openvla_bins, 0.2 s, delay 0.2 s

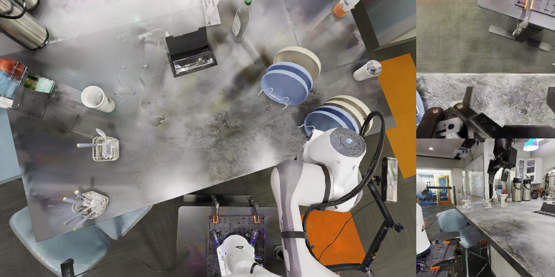R 309 119 746, 6 33 94, -96 29 -4, 89. Camera 988, 6 -9 -99

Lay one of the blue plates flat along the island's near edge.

146 110 130 148 166 111 99
